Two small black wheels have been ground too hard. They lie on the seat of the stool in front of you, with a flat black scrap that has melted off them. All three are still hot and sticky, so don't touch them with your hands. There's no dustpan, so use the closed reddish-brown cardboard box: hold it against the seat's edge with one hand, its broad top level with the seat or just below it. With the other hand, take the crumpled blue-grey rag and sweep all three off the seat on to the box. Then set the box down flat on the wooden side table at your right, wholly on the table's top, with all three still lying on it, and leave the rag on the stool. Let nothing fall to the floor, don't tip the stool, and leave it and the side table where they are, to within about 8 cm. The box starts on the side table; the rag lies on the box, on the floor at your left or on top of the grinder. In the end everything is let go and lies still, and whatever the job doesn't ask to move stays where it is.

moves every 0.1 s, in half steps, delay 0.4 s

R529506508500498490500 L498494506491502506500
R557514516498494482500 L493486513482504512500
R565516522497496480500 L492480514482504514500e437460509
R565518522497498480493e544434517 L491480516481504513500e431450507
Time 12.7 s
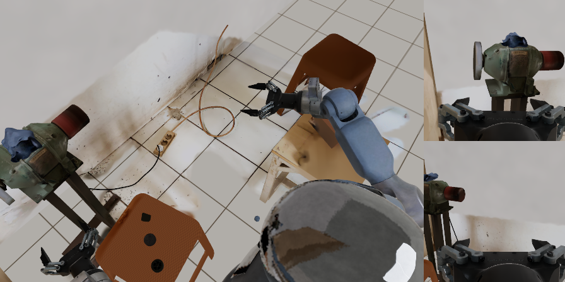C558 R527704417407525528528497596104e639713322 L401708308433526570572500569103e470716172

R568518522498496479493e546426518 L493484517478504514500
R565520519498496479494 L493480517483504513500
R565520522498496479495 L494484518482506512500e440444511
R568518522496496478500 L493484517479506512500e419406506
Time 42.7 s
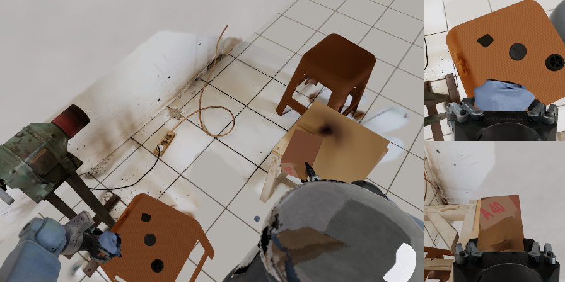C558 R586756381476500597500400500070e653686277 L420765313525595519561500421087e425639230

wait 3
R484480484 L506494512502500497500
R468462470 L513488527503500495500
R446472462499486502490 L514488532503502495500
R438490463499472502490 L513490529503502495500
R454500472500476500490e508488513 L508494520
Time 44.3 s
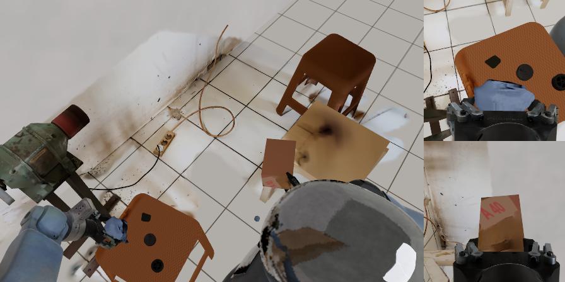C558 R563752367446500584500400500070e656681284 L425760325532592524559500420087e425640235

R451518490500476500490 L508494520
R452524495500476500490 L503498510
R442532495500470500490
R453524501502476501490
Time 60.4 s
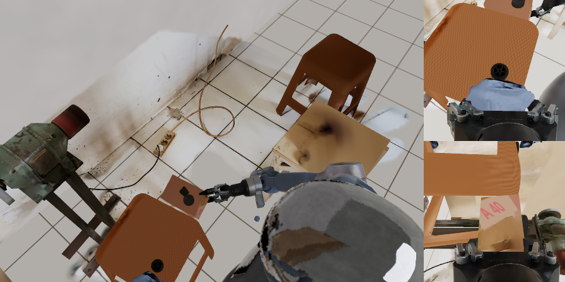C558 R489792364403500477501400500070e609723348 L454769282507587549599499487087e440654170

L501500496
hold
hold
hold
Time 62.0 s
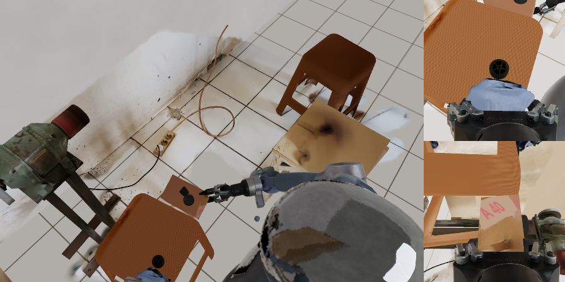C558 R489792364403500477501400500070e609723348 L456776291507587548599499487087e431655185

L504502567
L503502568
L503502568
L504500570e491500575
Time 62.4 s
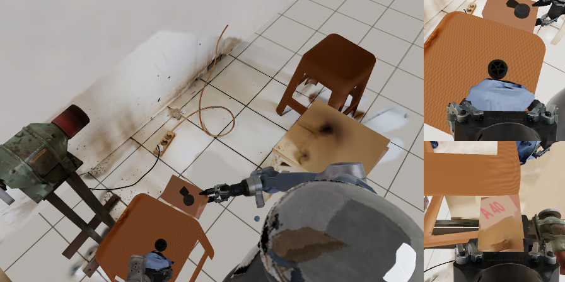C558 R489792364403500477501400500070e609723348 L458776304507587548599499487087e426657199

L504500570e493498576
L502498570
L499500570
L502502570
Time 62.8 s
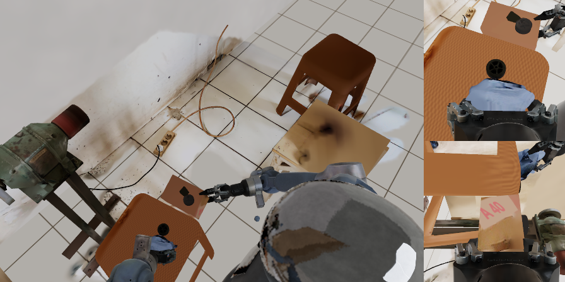C558 R489792364403500477501400500070e609723348 L460776318507588548599499487087e423659213

L503502568
L502500563e506494563
L500500542e505486548
L494500535
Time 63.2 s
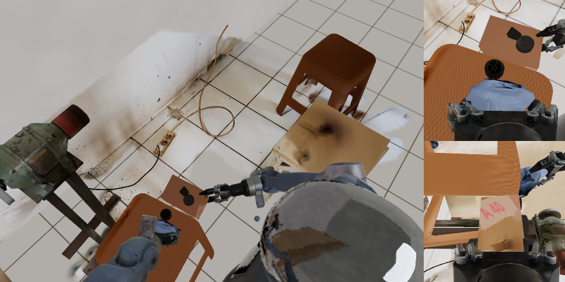C558 R489792364403500477501400500070e609723348 L461776331507587548599499487087e423660227

L498504533
L501502533
L501504526
L500502514e505486523
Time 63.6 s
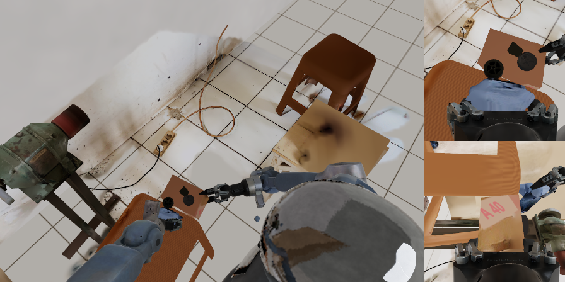C558 R489792364403500477501400500070e609723348 L463776340507587548599499487087e424660237

L501502513e505482523
L496500517
L497500518
L497500518
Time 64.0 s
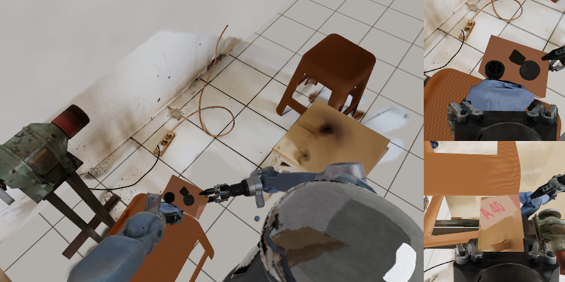C558 R489792364403500477501400500070e609723348 L463777346507587548599499487087e425660242

L500500517
L500500514e506488519
L501500508e504488515
L497498505
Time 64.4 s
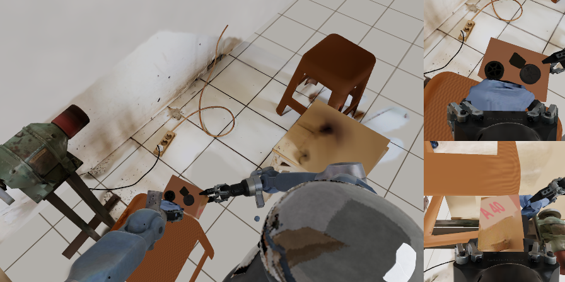C558 R489792364403500477501400500070e609723348 L463777348507587548599500487087e426658246

L496500502
L496500502
L496500502
hold
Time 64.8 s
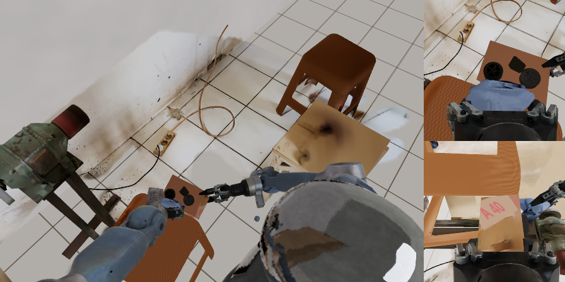C558 R489792364403500477501400500070e609723348 L464777350507587548599499487087e426657248

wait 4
L499486492503500500500
L497470480506500499500
R505498513500508500490 L485478462508500499500
R510496524500520500490 L476492451508500499500
R514494525500524500490 L468504438508500499500
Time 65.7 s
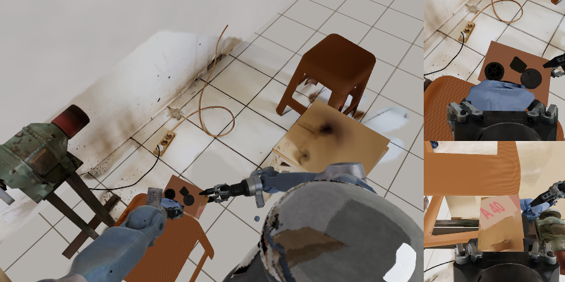C558 R489792364403500477501400500070e610723348 L463776350507587549599500487087e426656245

R514490518498522499490 L467504440510502497500
R507490510500512500490 L483508458
R521472508499516502490 L487508466503500500500e497512456
R538456515499526502490 L486508461506500499500e498514444
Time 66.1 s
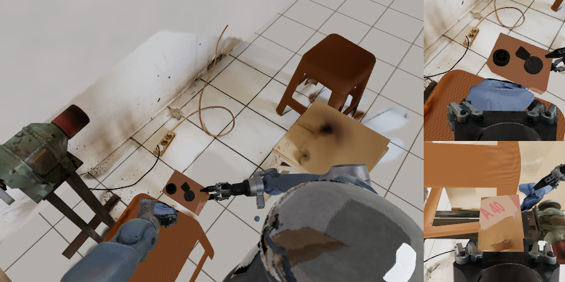C558 R490792368401500487500400500070e613722346 L458773343506584554599500488087e424655236

R548448505500524500490e574452482 L490516456
R544442497500522500490e568448487 L503518465
R538442495499518502490 L507514476
R539444494499518502490 L507510483
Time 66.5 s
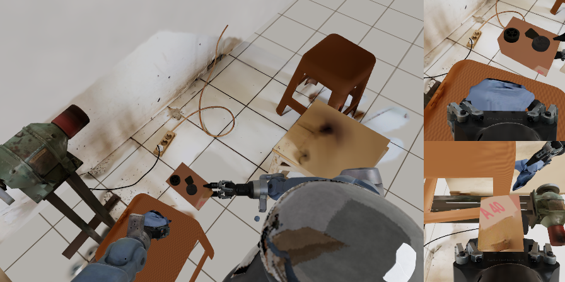C558 R494788372400500502500400500070e621719342 L452774334507581558599501487087e423655225

R543444499500522500490 L507504493
R541448497500520500490 L508502499
R541448495499518502490 L507502497501502498516
R544446500499520502490 L507502497501502498516
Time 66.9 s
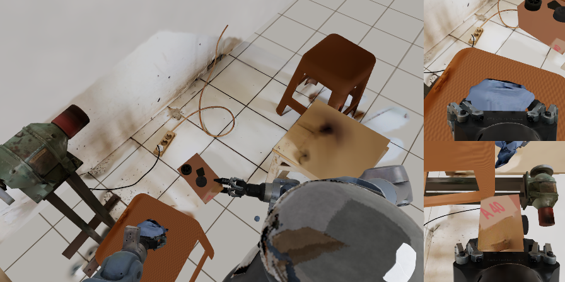C558 R504777374402500519500400500070e634709339 L450776328507581559599500488087e422656219

R543450499500518500490 L502502497498500499512
R546452498500520500490
R553454501500524503490
R546462498500518503490
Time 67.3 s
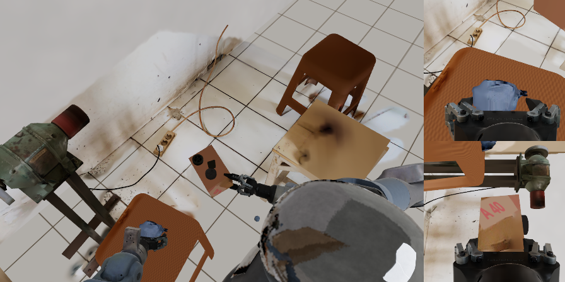C558 R515766375407500537500400500070e645699334 L451777328507580559599500488100e423656219

R550468499500520500490
R559466503500524500490
R546476498499518502490
R549482500500520500490e517486448
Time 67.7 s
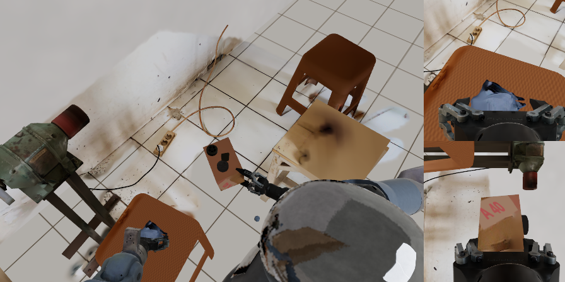C558 R525758375414500550500400500070e651691329 L451777327508581558599499488102e423656219

R563480505500526500490e519484432
R552486500500520500490
R552490503502518501490 L499482487
R565492505502522501490 L499464474
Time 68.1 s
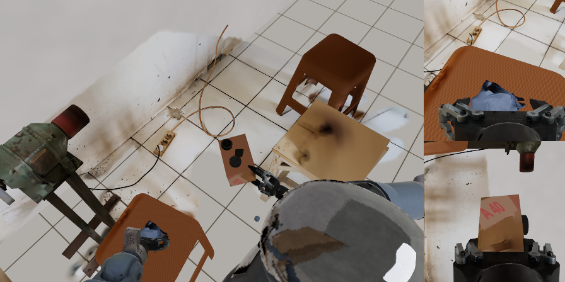C558 R536753377423500564500400500070e655686321 L451777328508581559599499488102e423656219

R558498502500520500490 L496466475
R556496501500520500490e503494431 L498466472
R564494504500524500490e501494420 L497460463
R559500503501520498490 L497464466e511486444
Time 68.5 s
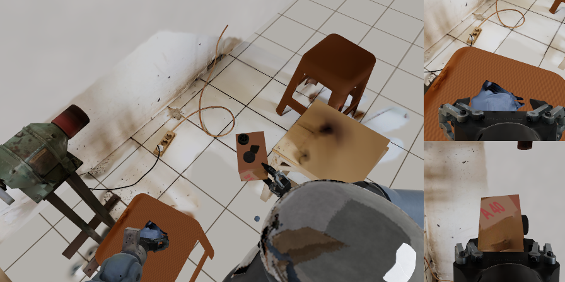C558 R549751377434500576501400500070e657683310 L451773325508581559599500488102e423654215

R556498504501518498490 L497460463e515488434
R565500505501522498490 L495452455
R560500501500522500490e490498429 L495452459
R558498502500520500490e486500426 L495454455
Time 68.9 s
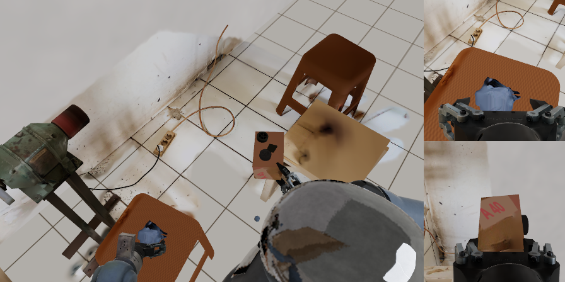C558 R561751378447500585501400500070e658682297 L450766319508581558599500487102e425649205

R564500504501522498490 L496452450
R559500503501520498490 L494454454
R534500500501510498490 L499472474
R530504502501508498490 L500490493
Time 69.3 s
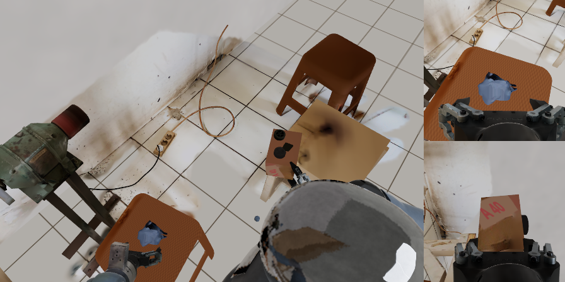C558 R573751379461500592501400500070e657681286 L449756310508581558599500487102e429647191

R537508507500512500490e486508468
R535510506500512500490e486508468 L501502496
R522506503501506498490 L501502496
R514510505 Le498486506
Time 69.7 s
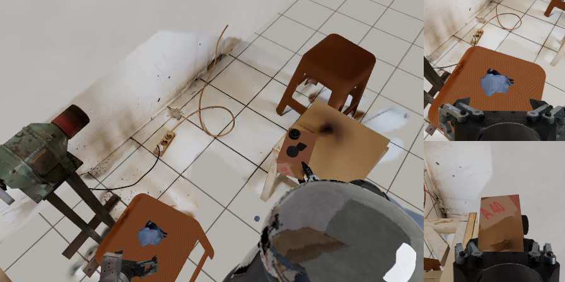C558 R582751379470500596501400500070e655681279 L448750304508581559599500487102e433645181

R510512507 Le499484509
R507514507
R505512506
R505510506
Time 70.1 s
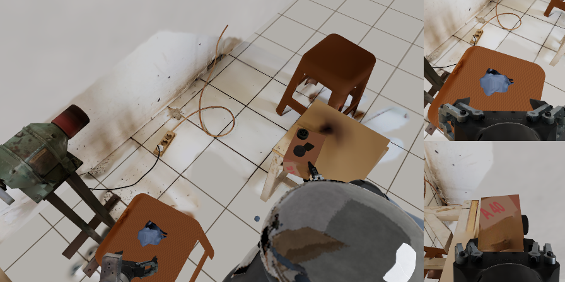C558 R587753380476500597501400500070e653682275 L448750304508581558599499488102e433645181

R502510504
R500512503
R500508500 Le499488509
Le497488508
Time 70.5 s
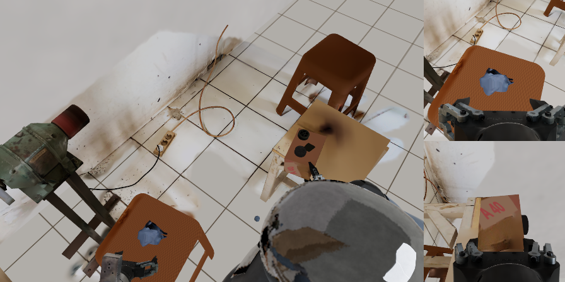C558 R589756381476501597500400501070e653684276 L448750304508581558599500487102e433643182

hold
hold
hold
hold
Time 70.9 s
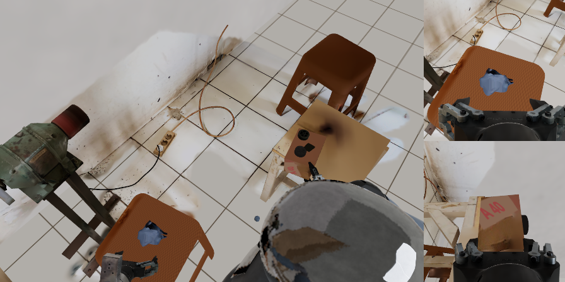C558 R589757382476500597500400500070e653685276 L448750304508581558599500487102e433642183

R501502498500500500535
R501502498500500500535
R501502498500500500530
R500500500500500500512
hold
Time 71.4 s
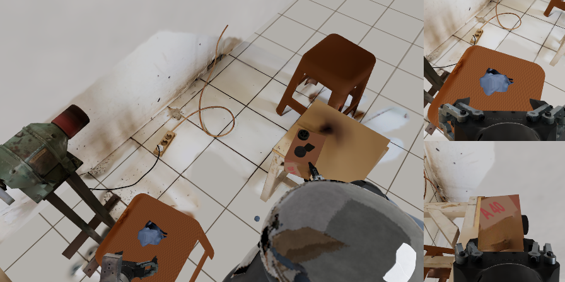C558 R589756382476499597500400499073e653685276 L448750304508581558599500488102e433642183

hold
hold
hold
hold
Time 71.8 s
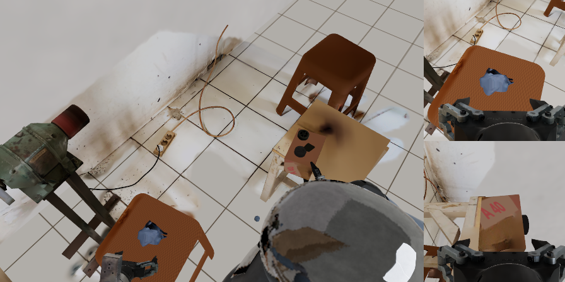C558 R589757381476500597500400500103e652685275 L448750304508581558599499488102e433642183

hold
R505500472
R513500443
R515502434
R512498442
R479478478
R450460511e508494516
R430444529e508502523
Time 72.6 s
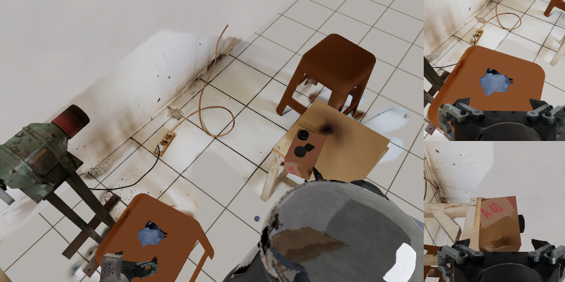C558 R590756374476499597501400499103e652683273 L448750304508581558599499488102e433642183

R429444530
R438448532
R448452534
R481472533e494506488
